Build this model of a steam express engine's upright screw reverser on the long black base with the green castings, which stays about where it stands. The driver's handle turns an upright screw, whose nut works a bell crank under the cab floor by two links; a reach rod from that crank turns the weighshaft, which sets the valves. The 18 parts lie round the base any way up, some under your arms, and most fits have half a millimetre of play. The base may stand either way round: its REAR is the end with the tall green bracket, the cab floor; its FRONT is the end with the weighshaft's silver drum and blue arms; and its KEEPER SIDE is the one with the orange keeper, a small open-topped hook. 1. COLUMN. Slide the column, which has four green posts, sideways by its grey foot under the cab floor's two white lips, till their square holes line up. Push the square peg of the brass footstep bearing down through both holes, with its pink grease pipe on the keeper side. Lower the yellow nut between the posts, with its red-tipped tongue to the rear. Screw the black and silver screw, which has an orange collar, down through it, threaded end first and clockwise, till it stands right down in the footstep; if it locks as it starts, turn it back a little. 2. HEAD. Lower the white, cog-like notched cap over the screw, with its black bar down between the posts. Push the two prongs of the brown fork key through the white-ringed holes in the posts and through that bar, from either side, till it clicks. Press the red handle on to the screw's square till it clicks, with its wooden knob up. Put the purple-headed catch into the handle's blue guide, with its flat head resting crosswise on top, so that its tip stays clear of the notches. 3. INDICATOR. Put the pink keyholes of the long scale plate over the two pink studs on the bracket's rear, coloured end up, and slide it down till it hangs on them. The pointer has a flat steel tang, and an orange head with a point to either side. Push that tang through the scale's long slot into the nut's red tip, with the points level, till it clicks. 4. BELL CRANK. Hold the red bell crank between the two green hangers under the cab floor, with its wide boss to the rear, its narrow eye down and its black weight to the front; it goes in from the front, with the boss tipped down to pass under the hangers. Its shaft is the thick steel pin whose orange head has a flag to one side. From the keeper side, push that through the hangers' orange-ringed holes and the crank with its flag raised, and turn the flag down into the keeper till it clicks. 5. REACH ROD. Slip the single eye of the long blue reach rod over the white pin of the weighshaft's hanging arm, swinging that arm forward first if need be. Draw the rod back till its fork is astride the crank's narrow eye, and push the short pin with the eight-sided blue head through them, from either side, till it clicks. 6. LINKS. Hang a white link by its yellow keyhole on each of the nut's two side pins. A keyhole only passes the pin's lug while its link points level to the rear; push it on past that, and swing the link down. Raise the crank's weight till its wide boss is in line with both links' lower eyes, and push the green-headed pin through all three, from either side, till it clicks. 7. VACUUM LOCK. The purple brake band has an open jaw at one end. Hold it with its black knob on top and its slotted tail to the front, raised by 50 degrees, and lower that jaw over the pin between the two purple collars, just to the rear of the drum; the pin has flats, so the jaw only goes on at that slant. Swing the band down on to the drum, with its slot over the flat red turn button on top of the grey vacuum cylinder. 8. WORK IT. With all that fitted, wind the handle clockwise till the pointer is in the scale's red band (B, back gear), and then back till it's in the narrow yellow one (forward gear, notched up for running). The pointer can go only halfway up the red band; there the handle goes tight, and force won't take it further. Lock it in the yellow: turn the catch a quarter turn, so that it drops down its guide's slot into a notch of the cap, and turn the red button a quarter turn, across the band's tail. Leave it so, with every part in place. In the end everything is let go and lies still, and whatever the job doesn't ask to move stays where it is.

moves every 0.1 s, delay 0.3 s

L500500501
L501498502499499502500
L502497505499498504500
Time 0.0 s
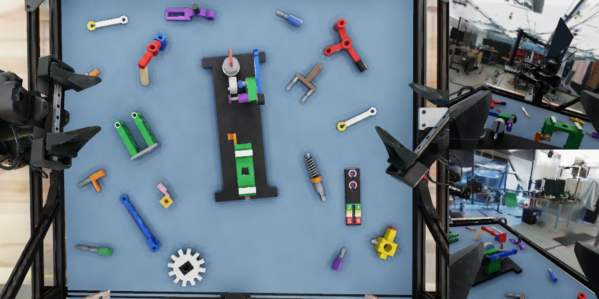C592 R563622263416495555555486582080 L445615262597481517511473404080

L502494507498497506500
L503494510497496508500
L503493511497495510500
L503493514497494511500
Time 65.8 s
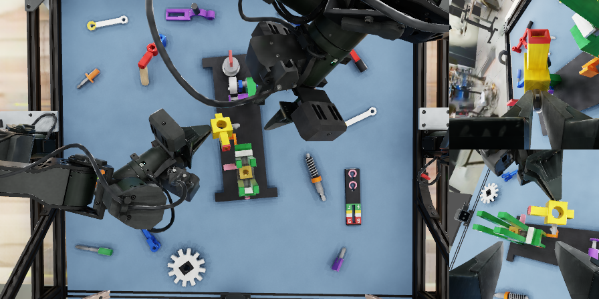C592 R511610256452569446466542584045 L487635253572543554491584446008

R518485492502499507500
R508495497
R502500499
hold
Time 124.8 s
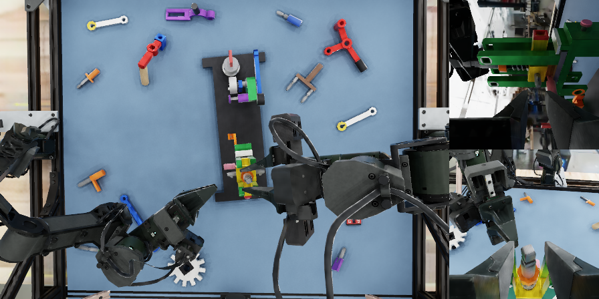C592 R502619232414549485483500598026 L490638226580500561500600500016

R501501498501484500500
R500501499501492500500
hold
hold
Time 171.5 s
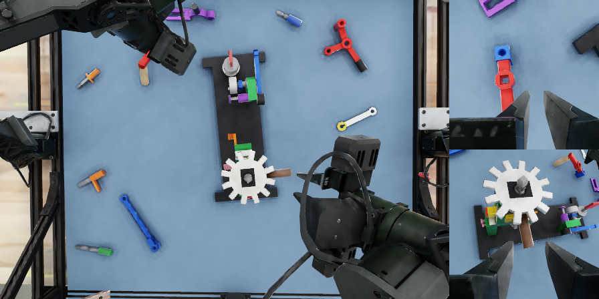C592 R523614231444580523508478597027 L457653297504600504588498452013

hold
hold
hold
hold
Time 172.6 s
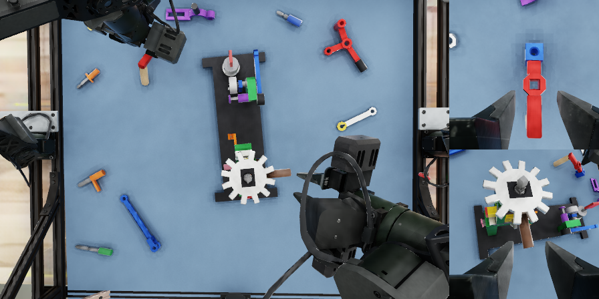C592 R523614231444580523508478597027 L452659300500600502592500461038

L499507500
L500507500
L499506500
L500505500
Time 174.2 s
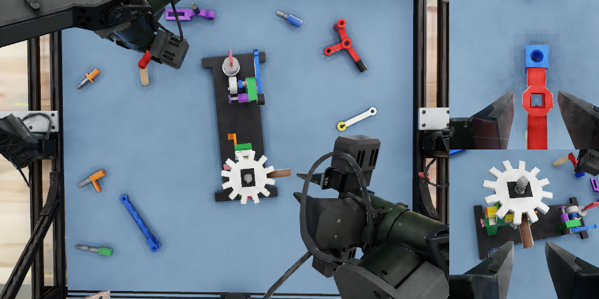C592 R523614231444580523508478597027 L452667300501600502592500461039

hold
hold
hold
hold
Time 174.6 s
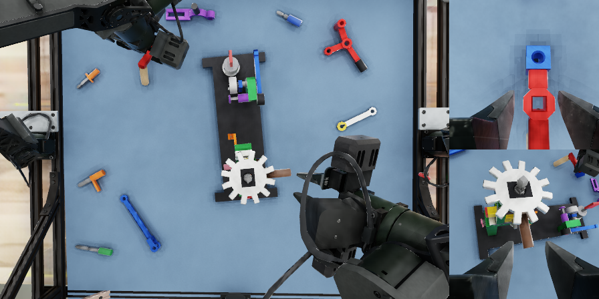C592 R523614231444580523508478597027 L452668300501600502592500461039

L500500500500501500461
L500501500500501500461
L500500500500500500474
L500500501500499500477
L501500500500500500477
L500500500500500500477
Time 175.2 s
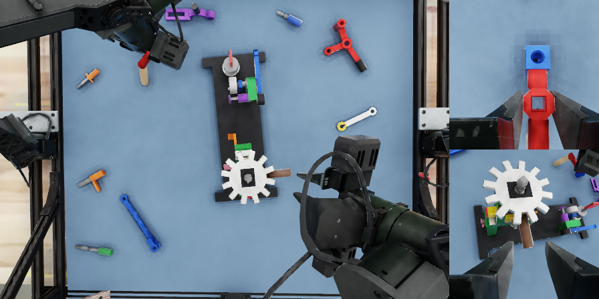C592 R523614231444580523508478597027 L452668300501600502592500460024

L500489500
L500478500
L500471500
L499471500
L500482500
L500493500
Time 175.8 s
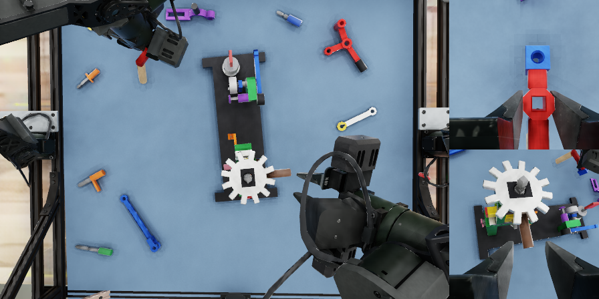C592 R523614231444580523508478597027 L452663300500600501592500460024

L500500500
hold
hold
R499497500501499501500
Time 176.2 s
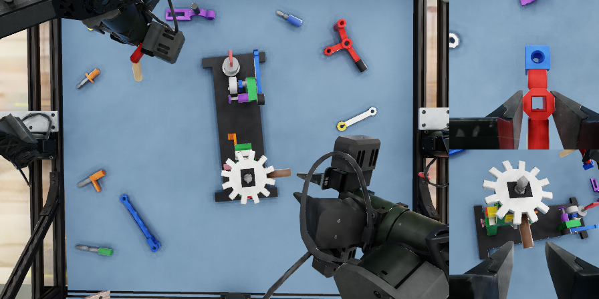C592 R523613231444580523508478597027 L451657300500600501592500460024

R499490499502496503500
R499481498505491505500
R499472498508487508500
R500464499511485510500
R502458499513483512500
R505453500515483513500
R508450500516483514500
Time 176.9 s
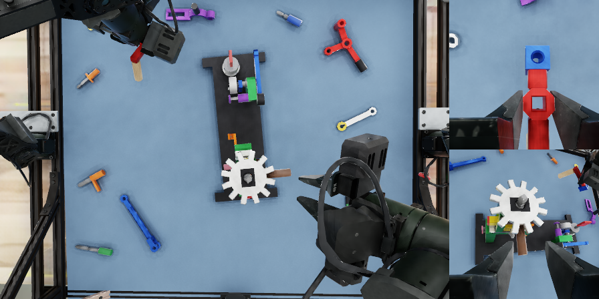C592 R523605231435573520497471596027 L451657300501600501592500460024

R510449502517485514500
R513451503518487514500
R515454504517489514500
R515459505516491513500
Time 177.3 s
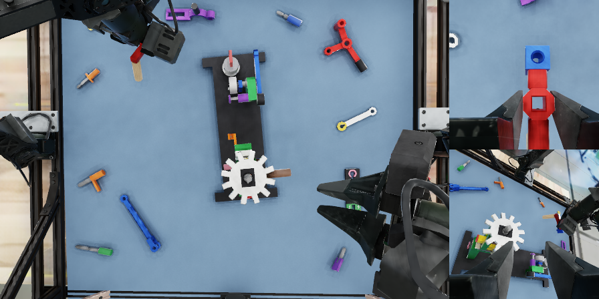C592 R525586231418555515483451585027 L451657300500600501592500460024

R514466505513494510500
R511475504510496507500
R507485503506498504500
R503494501503499502500
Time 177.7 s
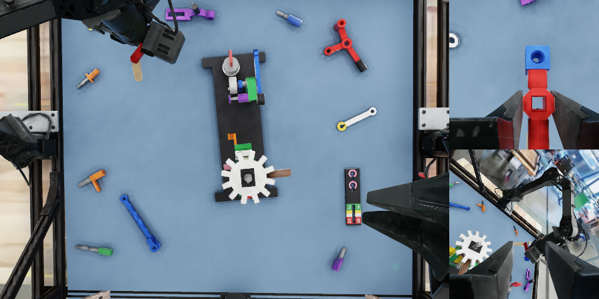C592 R530568232407535512482430569027 L451657300500600501592500460024

hold
hold
hold
hold
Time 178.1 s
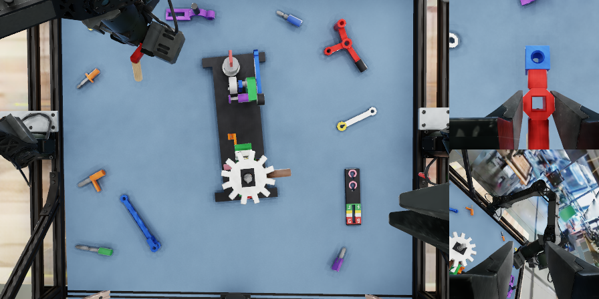C592 R532563233405529511484424564027 L451657300500600501592500460024

L508497499502498498490
L526487495508496491490
L546476488513493482490
L556467481513491476490
L551466478509492476490
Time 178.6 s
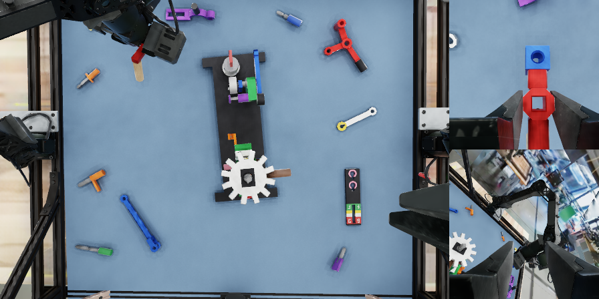C592 R532563233405529511485424564027 L454656299503600504592499462024

L535475482505495483490
L514489493502498493490
L503497499
L500500500
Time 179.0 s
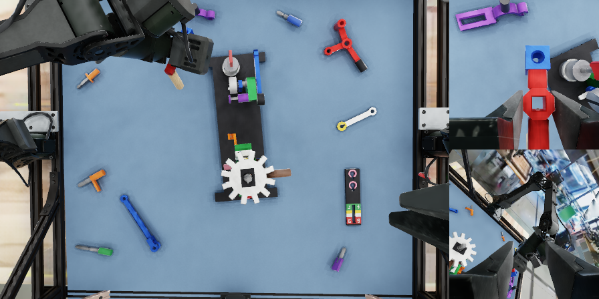C592 R532563233405529511485424564027 L474644292530593521592477470024

hold
hold
hold
L502499500500499499490
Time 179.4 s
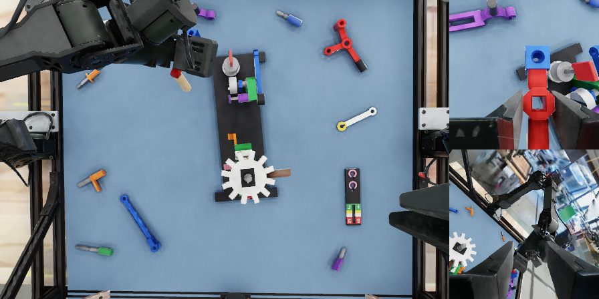C592 R532563233405529511485424564027 L475643291533592522592474471024

L509496499500498495490
L519491496500496490490
L529485492500494485490
L536481488498493482490
L543475484496493478490
L547468479494492474490
L549460473491493471490
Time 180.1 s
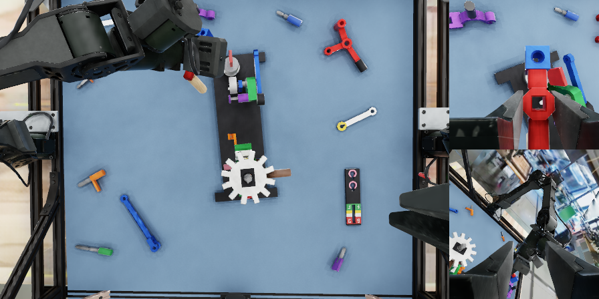C592 R532563233405529511485424564027 L484639289545586525589460476024

L547455467488494469490
L544449462485495467490
L540444457482498467490
L533441453479500468490
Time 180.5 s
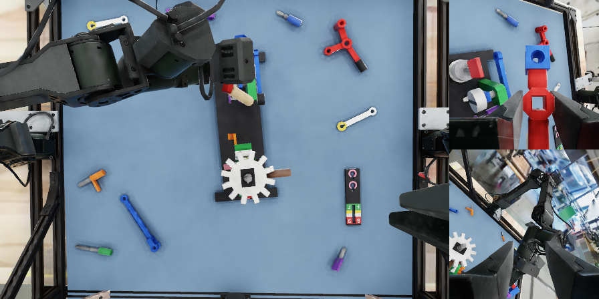C592 R532563233405529511485424564027 L503626281571566525570429489024

L526437450478503468490
L518438449477505469490
L509439450476508472490
L502443453476510475490
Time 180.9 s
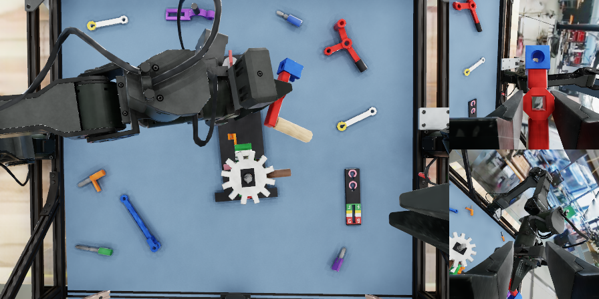C592 R532563233405529511485424564027 L519603263593533514531406512024

L496447456477511477490
L492452461480511480490
L490460467483510483490
L490468473486509487490
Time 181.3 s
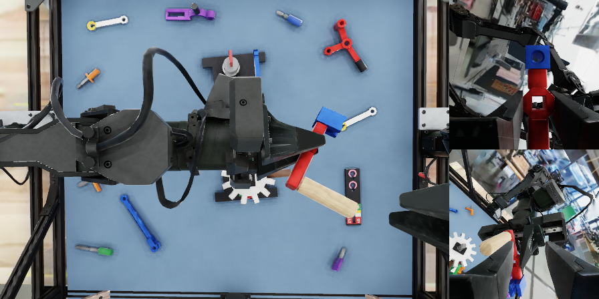C592 R532563233405529511485424564027 L523580244600497500497409542024

L491477480489507491490
L494487489494505495490
L497494496497502498490
hold
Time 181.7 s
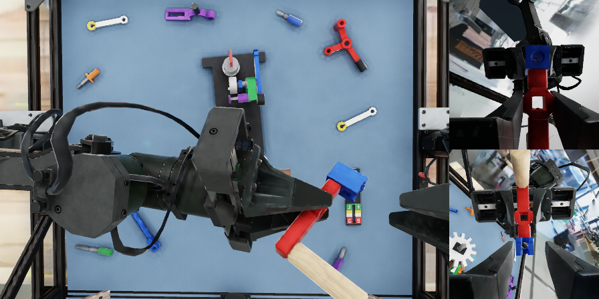C592 R532563233405529511485424564027 L520565232596474491485423562024

hold
hold
hold
hold
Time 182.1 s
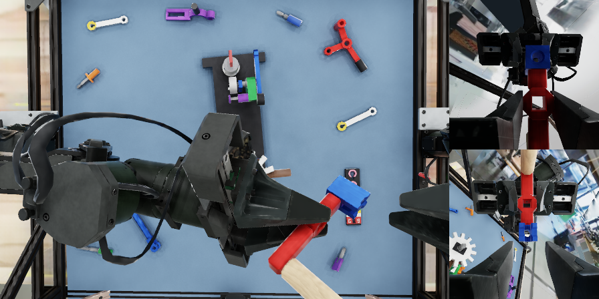C592 R532563233405529511485424564027 L519562230595470489484426565024

hold
R497501500
R492502501499499500500
R490503501
R491504500
R495503500
R494503500
R494502500500499500500
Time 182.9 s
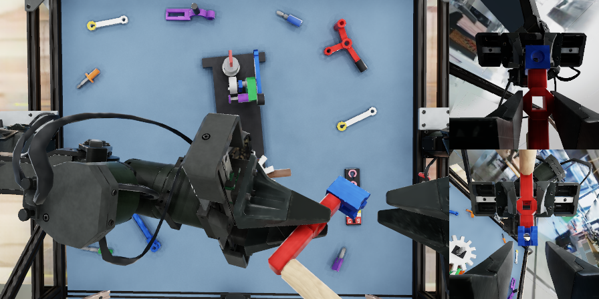C592 R530564234405529510484425565027 L519562230595470489484426565024

R493502501
R494502500
R496502500
R496501501
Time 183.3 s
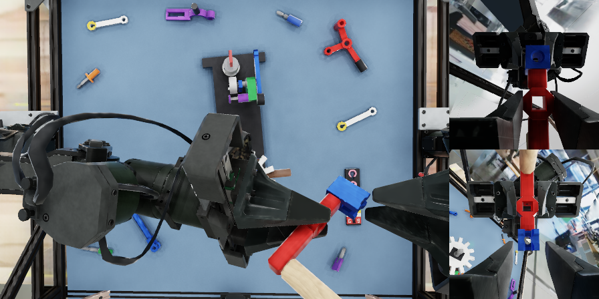C592 R527564234405529510484425565027 L519562230595470489484426565024

R496501501
R496502500
R496502500
R496501500
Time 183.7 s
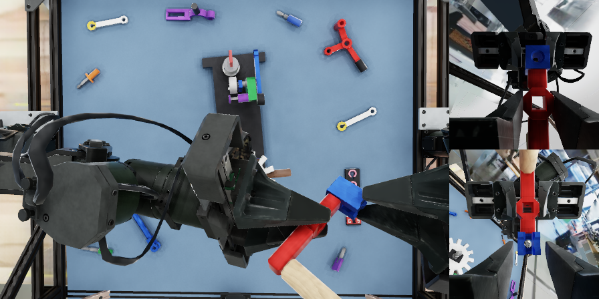C592 R526565234405529510484425565027 L519562230595470489484426565024

R496501500
R498501500
R498500500
R498501500
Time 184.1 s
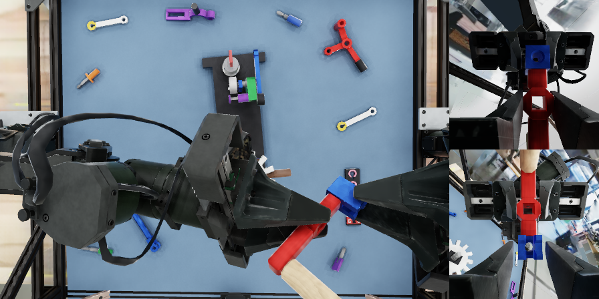C592 R524566234405529510484425565027 L519562230595470489484426565024

R497501500
R497501500
R497501500
R497501500
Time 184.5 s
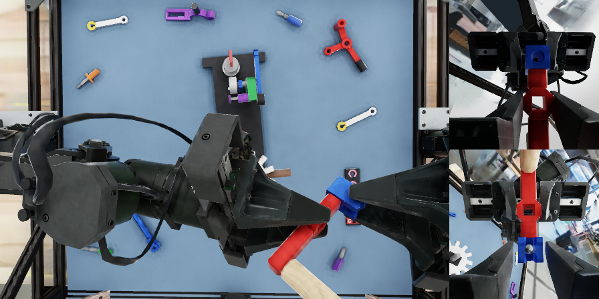C592 R523566235405529510484425565027 L519562230595470489484426565024

R497501500
R497501501
R498501500
hold
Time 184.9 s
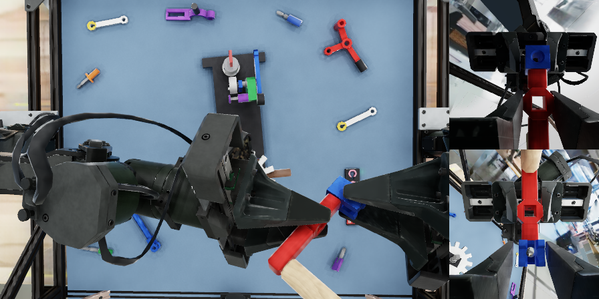C592 R522566234405529510484425565027 L519562230595470489484426565024

hold
hold
hold
hold
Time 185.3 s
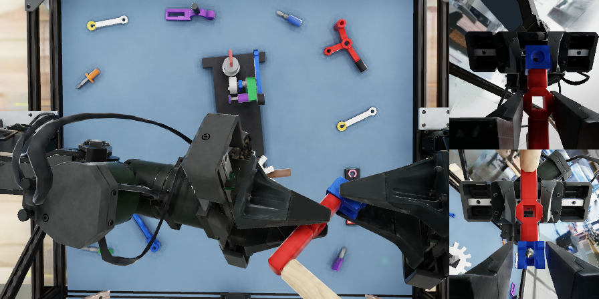C592 R522566235405529510484425565027 L519562230595470489484426565024

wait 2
R499501500499500500472
R500500500499500501472 L501502499
R500500500500500501481
R500500500500500500481
R500499500500500500481
hold
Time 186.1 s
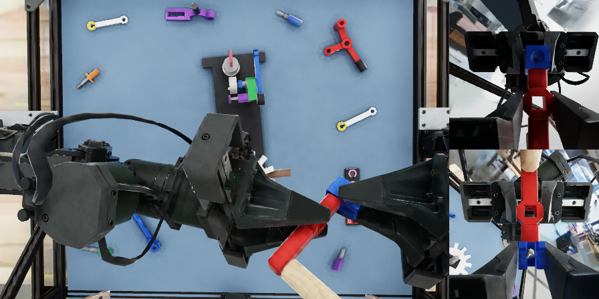C592 R521566235405529510484426565020 L519562230595470489484426565024

hold
hold
hold
hold
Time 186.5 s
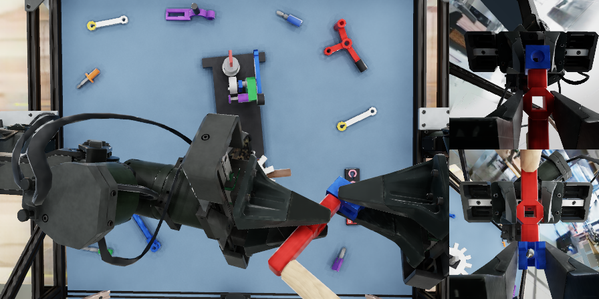C592 R521566235405529510484426565020 L519562230595470489484426566024

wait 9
L500499501501500499516
L500500500500500500516
L500500501500500500514
L500500499
hold
hold
hold
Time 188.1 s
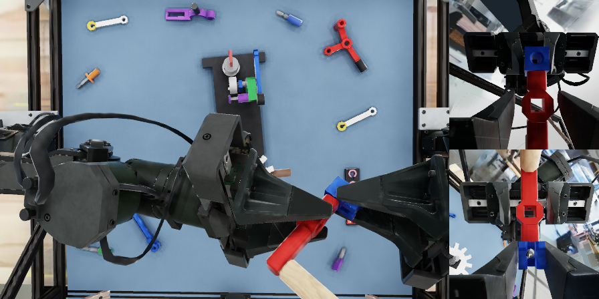C592 R521567234405529510484426565020 L519562230595470489484426565038

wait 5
L493502501
L479507504
L468512504
L472512503499500501500
L486506502
L497502501
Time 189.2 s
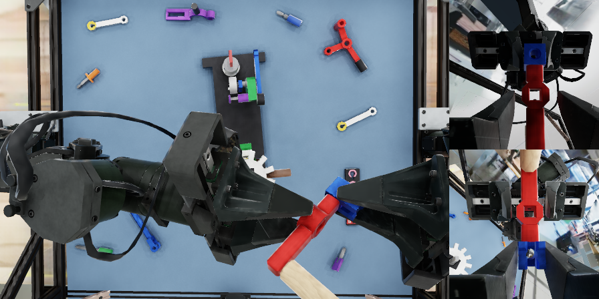C592 R521566234405529510484426565020 L513564230595470489484426565038

hold
hold
hold
hold
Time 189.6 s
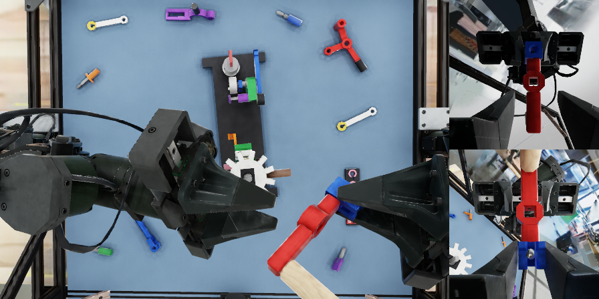C592 R521566234405529510484426565020 L508566231595470489485427566038

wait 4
L500501499501499501500
L501503499503498501500
L502505497505497503500
L503508495508496504500
L503511493511495506500
L502512492514494507500
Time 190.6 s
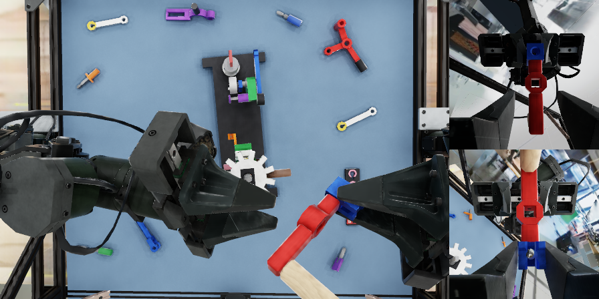C592 R521566234405529510484426565020 L508566231595472490485425564038

L503516491516493509500
L501517489519492510500
L500520488522493511500
L497521488525493512500
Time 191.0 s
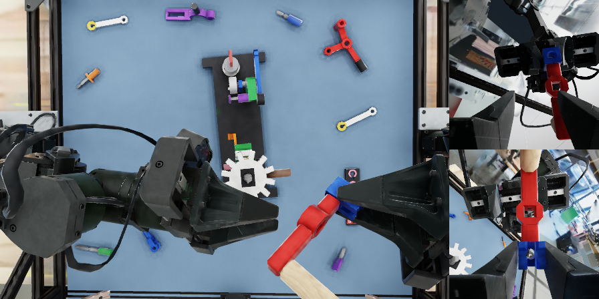C592 R521566234405529510484426565020 L509571228598481492488416553038

L495522488528494513500
L492522487530495514500
L489523488532496515500
L486522489534498515500
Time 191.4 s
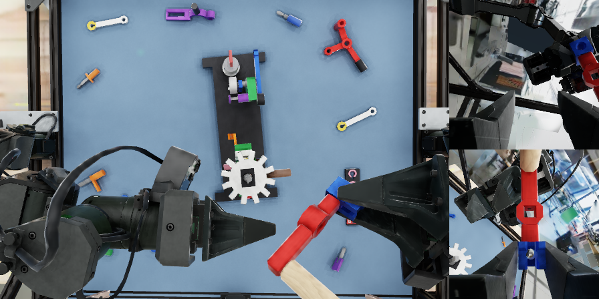C592 R521566235405529510484426565020 L509580223600500499501402520038

L483521490535499515500
L481520492536501516500
L479518493537502516500
L478515495538503516500
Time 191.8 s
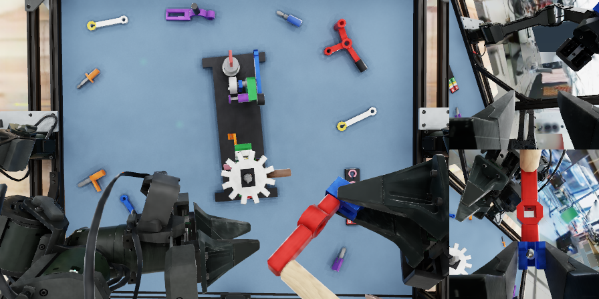C592 R521566235405529510484426565020 L505588218598518507519404482038

L477512497538504515500
L476509498536505515500
L477508499535506515500
L478504501534506514500
